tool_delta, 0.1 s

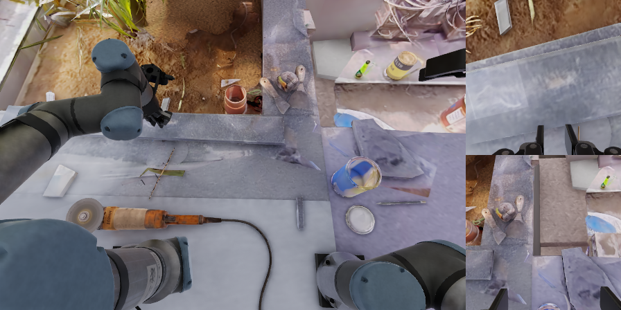R 376 335 285, 0 88 48, 100 2 -3, 88. L -255 657 378, -3 100 7, 96 5 -27, 24. Camera 767, -1 93 37, 100 1 0

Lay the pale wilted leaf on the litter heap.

R500500500 L619472513495497490501
